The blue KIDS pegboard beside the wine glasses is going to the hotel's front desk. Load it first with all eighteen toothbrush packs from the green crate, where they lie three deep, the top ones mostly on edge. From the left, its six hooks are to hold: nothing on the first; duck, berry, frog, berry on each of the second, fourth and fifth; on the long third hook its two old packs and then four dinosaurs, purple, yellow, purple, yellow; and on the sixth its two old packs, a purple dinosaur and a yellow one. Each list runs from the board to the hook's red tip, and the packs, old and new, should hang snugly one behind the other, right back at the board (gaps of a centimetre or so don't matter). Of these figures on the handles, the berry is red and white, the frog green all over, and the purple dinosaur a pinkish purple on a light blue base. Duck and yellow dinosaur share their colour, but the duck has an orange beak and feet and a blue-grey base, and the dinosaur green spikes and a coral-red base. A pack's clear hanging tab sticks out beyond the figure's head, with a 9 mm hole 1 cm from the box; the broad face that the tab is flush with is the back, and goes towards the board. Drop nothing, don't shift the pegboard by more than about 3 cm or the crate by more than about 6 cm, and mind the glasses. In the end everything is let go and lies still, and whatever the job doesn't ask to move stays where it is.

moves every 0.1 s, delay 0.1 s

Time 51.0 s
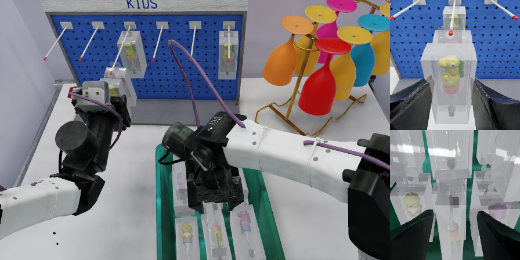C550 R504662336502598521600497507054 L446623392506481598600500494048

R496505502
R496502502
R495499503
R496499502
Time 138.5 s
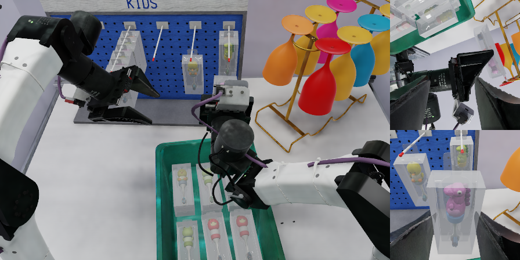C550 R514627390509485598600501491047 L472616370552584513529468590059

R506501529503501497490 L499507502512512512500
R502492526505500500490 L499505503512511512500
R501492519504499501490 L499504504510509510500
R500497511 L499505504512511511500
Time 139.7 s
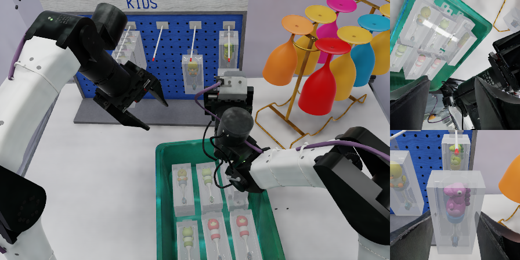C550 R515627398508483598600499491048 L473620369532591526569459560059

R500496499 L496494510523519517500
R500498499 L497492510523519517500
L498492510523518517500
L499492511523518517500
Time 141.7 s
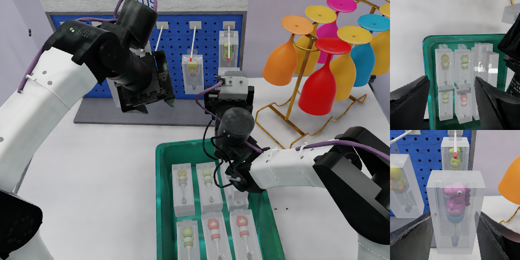C550 R515626398509482598600500491048 L475617375517581555596474508059

L501502500
L501502500
L501502500
L501502500
L501502500
L501502500
hold
R500499503 L501502500
R500498506
R500498506
R500498506
R500500505
R501501505
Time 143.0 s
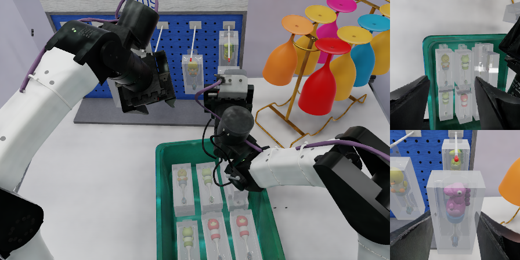C550 R515625399509482598600500491048 L475618375517582555596475508059

R501501504
R501502504
R499502503
R498503502
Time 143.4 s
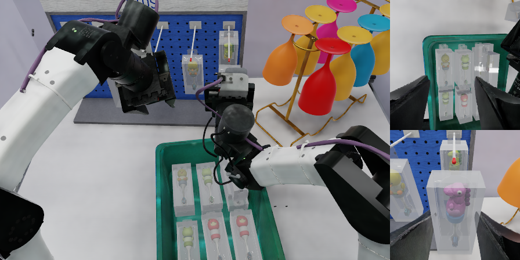C550 R515625399509482598600500491048 L475618375517582555596475508059

R498503501
R499504500
R499504500
R500502500
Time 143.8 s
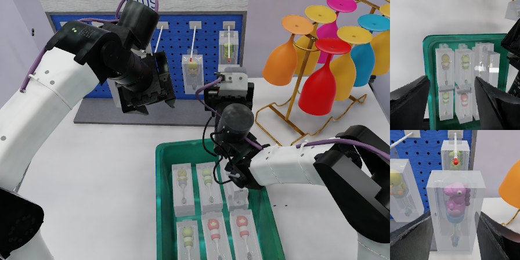C550 R515625400509482598600500491048 L475618375517582554596475508059

hold
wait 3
R500501502
R500501505
R500501505
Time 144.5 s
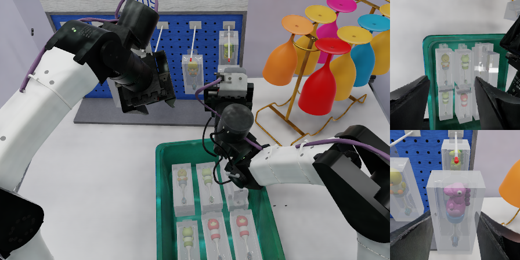C550 R515626400508482598600500491048 L475618375517582555596474508059

R500500505
R500498503
R499497501
R499497501
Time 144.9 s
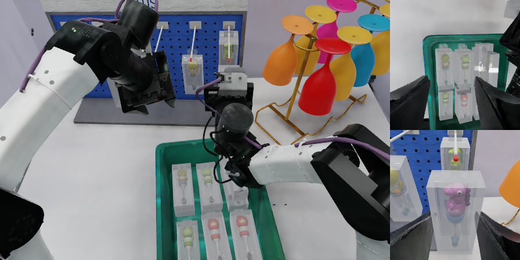C550 R515626401509482598600499491048 L475618375517582555596474508059

R499497501
R499498501
hold
hold
hold
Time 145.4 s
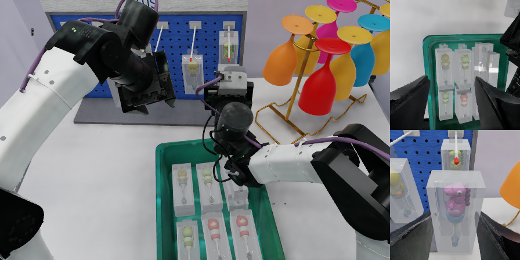C550 R515626402508482598600500491048 L475618375517582555596474508059

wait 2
R500500504
R500500509500499500490
R500501514
R500502515
R500502514
R499501511
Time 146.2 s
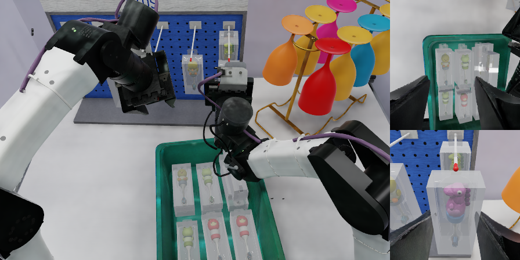C550 R515626406509482598600500491048 L475618375517582555596474508059

R500500509
R501500509
R501500509
R501501509500501500490
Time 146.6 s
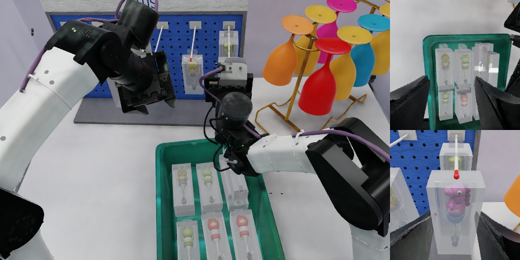C550 R516626409508482598600500492048 L475618375517582555596474508059

R500501505
R500501502
hold
hold
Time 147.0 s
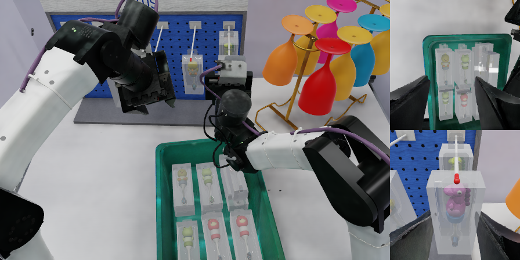C550 R515626410508482598600500491048 L475618375517582555596474508059

hold
R501499500500500500519
R501499500500500499519
R501499500500500500516
hold
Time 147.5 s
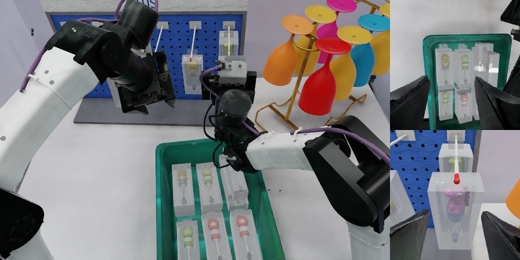C550 R515626410508482598600500491066 L475618375517582555596474508059

hold
hold
hold
R499500487
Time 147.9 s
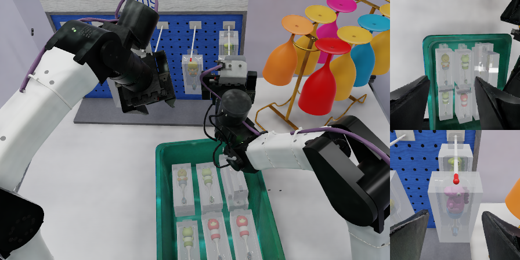C550 R516626410509482598600500491066 L475618375517582555596474508059

R498501474
R498502461
R499498452
R507489449500500502500
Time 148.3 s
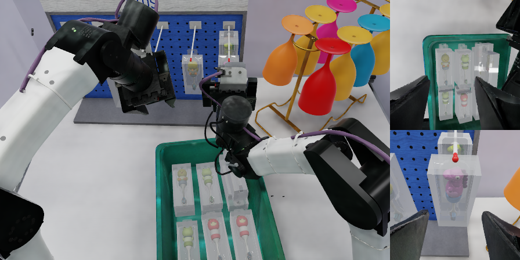C550 R514630402506485599600498493066 L475618375517582555596474508059

R518485451498501502500
R521487465498502502500
R526491470494502501500
R530501473489500500500
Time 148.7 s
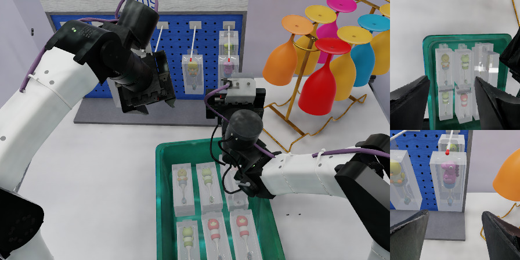C550 R518622392506484598600501494066 L475618375517582555596474508059

R537511469484499497500
R541509467483498498500 L510506496499500501500
R543509469482498498500 L520513492497500502500
R541516470481497497500 L529520488495499504500
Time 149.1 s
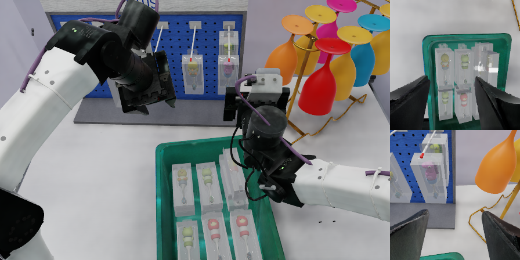C550 R531617382506495600600503494066 L479618373518582554596474506059

R528525477482497495500 L523520492495498504500
R527529477481496494500 L520523493495496506500
R528530476480496494500 L518522493495495506500
R535527472479496494500 L522522491496495507500
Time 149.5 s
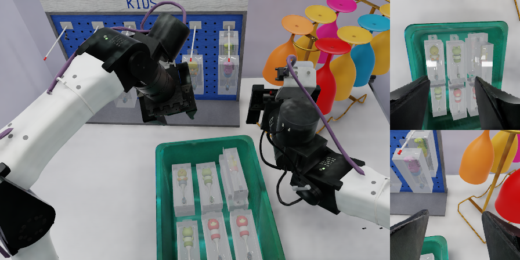C550 R539618377503506600600501497066 L486623370516585550597478507059

R529521475483497496500 L518519492497496506500
R528519474483496497500 L518522492497495507500
R527519474482496497500 L516522492497495508500
R534516472480496497500 L521523491497495508500
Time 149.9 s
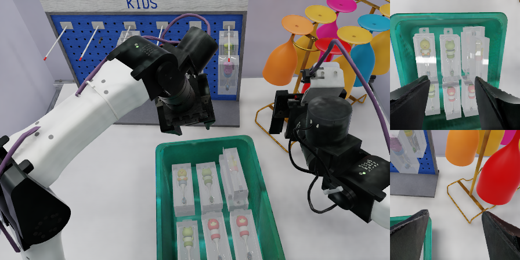C550 R549620370502520598600499498066 L494628367512587548598482508059

R526507477485496498500 L517521492497496508500
R524503476486495499500 L516522491498496508500
R524507474485494499500 L515522492499495509500
R531509471482495498500 L519523491500495509500
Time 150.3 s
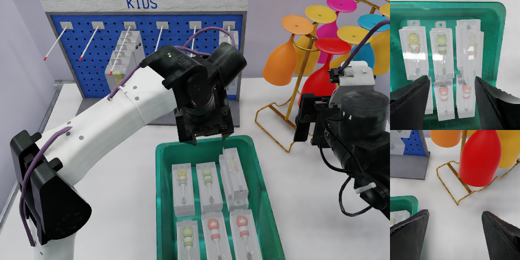C550 R561619362501533594600501499066 L504634363507588547599487509059

R524507476486495498500 L515520492500496508500
R521505475486493498500 L514522491499496509500
R519507476485492497500 L510520493500496509500
R523506476485493497500 L512518495501496509500
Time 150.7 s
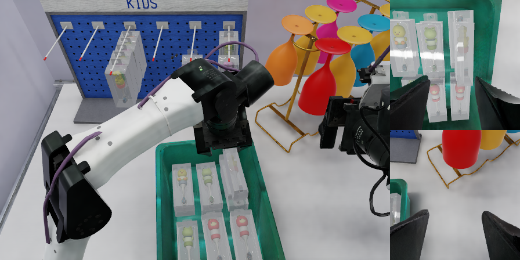C550 R569618356500543590600502500066 L511639360504588547599491510059

R520504478487493498500 L510520493501497510500
R510506482490492498500 L505517494500497509500
R501507488493492498500 L500516496501497508500
R496506493496493498500 L496515499501497507500
